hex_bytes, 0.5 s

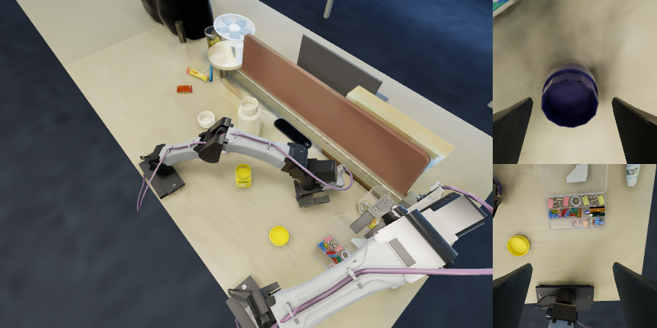R 289 568 123, 36 89 29, 61 2 -79, 87. L 209 837 362, 42 91 3, 7 0 -100, 87. Camera 877, -1 86 51, 100 1 0

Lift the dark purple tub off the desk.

8008008008008008000007F18138018077FD802AD9
